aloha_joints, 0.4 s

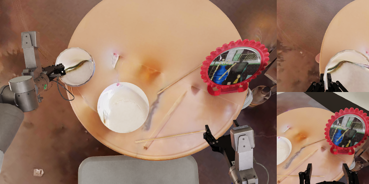R joints -59 17 1 -127 8 12 -3, 259 -235 224, 80 11 -59, 14 -99 0, 70. L joints -18 32 41 -68 -65 30 13, 497 244 70, 53 -20 -82, -2 -97 23, 6. Camera 147 -3 1199, 22 -1 -98, -4 -100 0
[-0.319, 0.558, 0.718, -1.182, -1.131, 0.525, 0.232, 0.09, -1.035, 0.294, 0.012, -2.219, 0.135, 0.213, -0.054, 1.00]

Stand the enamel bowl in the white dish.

[-0.220, 0.619, 0.644, -1.477, -1.231, 0.609, 0.435, 0.00, -1.035, 0.294, 0.012, -2.219, 0.135, 0.213, -0.054, 1.00]
